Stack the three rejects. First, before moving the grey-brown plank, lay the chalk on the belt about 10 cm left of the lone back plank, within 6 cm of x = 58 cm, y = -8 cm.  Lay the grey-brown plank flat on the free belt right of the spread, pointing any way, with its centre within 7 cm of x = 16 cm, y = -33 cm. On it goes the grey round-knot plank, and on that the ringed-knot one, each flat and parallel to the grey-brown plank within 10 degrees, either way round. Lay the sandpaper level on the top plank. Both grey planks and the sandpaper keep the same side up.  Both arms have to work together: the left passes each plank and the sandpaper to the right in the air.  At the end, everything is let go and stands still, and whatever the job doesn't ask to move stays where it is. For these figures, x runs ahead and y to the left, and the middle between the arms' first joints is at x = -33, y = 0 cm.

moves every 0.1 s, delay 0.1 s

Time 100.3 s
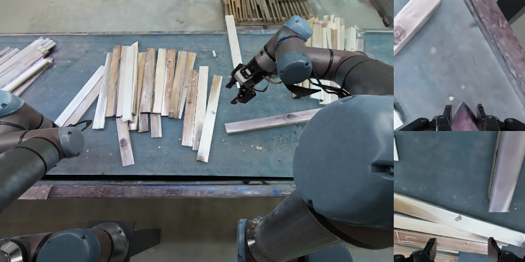C565 R528660362451587492517500401072 L379678312500600500451500413037

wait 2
L504499505500503500490
L515496519500510500490
L533492541500522500490
L557487565500535500490
L586484586500549500490
L575486572500542500490
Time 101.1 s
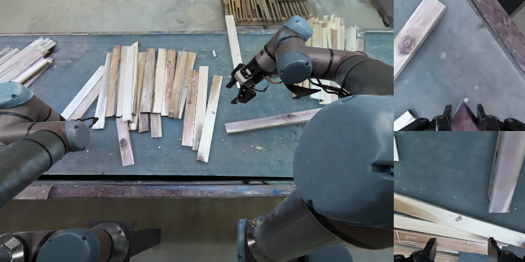C565 R528660362451587492517500401072 L386676320500600500438500422037

L600485579500551500490
L627485581500559500490
L608488564500548500490
L637488564500557500490
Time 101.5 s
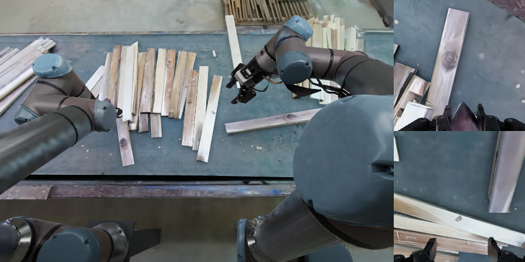C565 R528660362451587492517500401072 L409673340500600500411500454037

L605491544500542500490
L634491542500551500490
L604493528500538500490
L634493524500548500490
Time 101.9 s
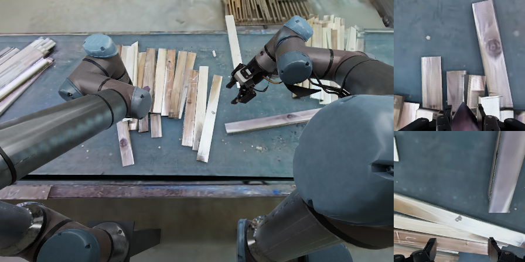C565 R528661362451587492517500401072 L437670353500600500400500494037

L603495515500536500490
L629496508500545500490
L644496498500549500490
L618497496500540500490
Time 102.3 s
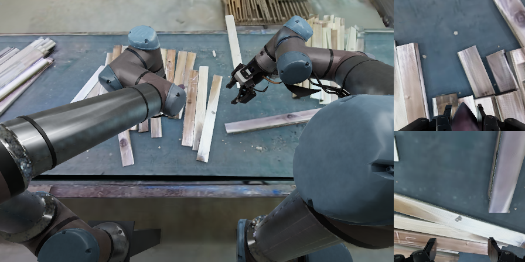C565 R528661362451587492517500401072 L466669358500600500404500529037

L621498488500540500490
L608499483500536500490
L589500483500529500490
L563500487500521500490
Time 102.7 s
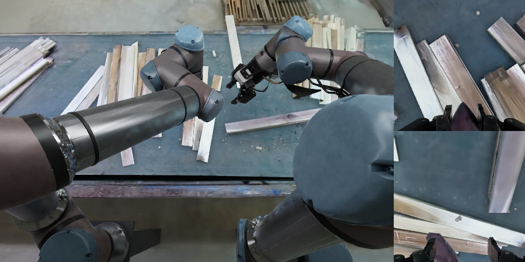C565 R528661362451587492517500401072 L495668356500600500419500559037

L539500491500513500490
L520500495500507500490
L510500498500503500490
L504500499
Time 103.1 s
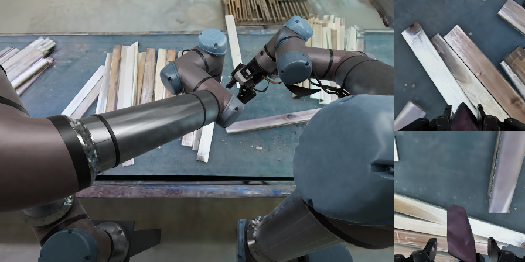C565 R528661362451587492517500401072 L507668353500600500428500570037

L502500500
hold
hold
hold
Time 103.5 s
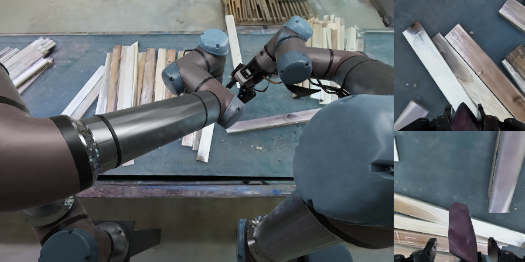C565 R528661362451587492517500401072 L508668353500600500429500570037

hold
R497505499500499500493
R494510499500498500493
R494511499500498500493
R492515499500497500490
R490517499500497500500
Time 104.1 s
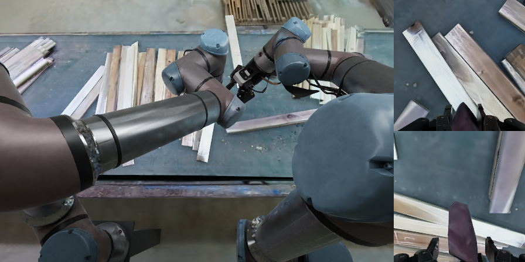C565 R527662362451587491517500402065 L508668353500600500429500570037

R490517498500497500500
R489519498
R489520498
R491516498
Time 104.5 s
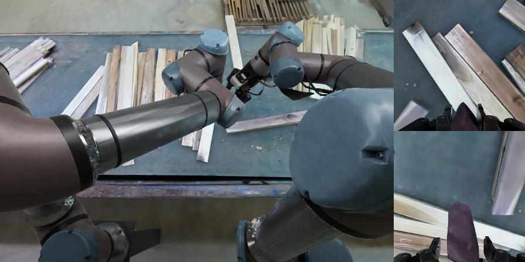C565 R525666362451587490520500402062 L508668353500600500429500570037

R492514498
R494511498
R495508499
R497505499
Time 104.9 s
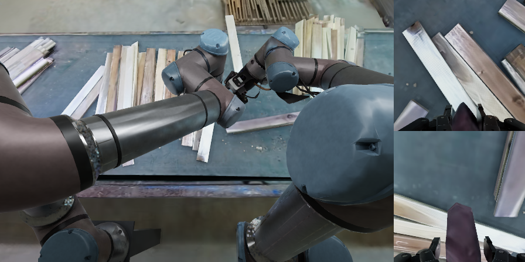C565 R523669362451587490520500402062 L508668353500600500429500570037

R498503499500499500460
R499502500500499500460
R499501500500499500460
hold
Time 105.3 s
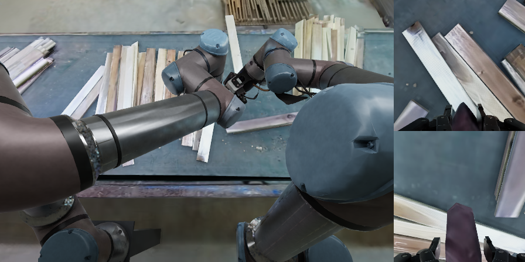C565 R523670361451587490520500402054 L508668353500600500429500570037

R500500500500500500460
R500500500500500500460
R500500500500500500460
R500500500500500500460
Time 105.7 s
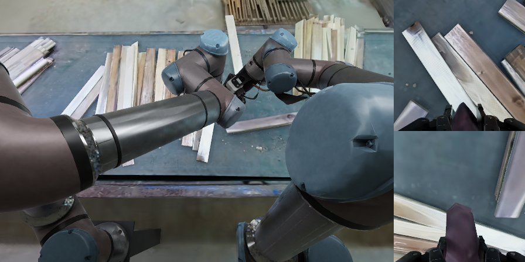C565 R522671361451587489521500402045 L508668353500600500429500570037

hold
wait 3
L501500500500500500518
L501500500500500500518
L501500500500500500518
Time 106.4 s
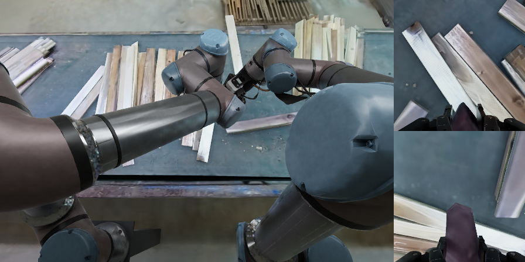C565 R522671361451587489521500402045 L508668353500600500429500570037

L500500500500500500518
L500500500500500500513
hold
hold
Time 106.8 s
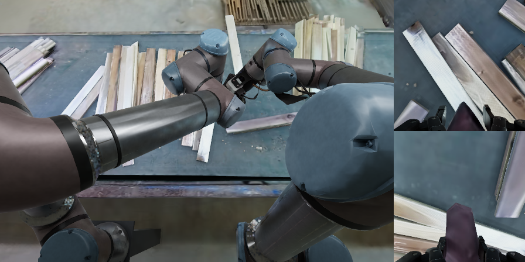C565 R522671361451587489521500402045 L508668353500600500429500570054

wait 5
L497497497
L494495495
L493494494
L492492492
L492492492
L492492492
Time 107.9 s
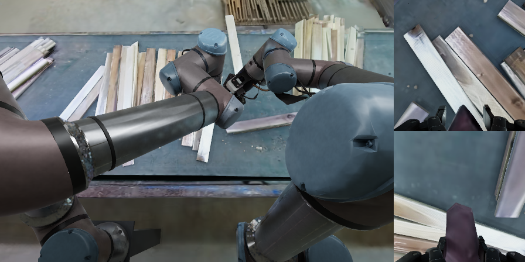C565 R522671361451587489521500402045 L507667352500600500429500570054

L492492492
L493494493
L494494494
L494495494
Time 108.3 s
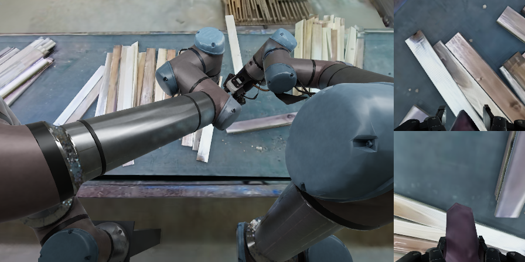C565 R522671361451587489521500402045 L505665350500600500429500570054

L494495495
L495495495
L495495495
L495496495
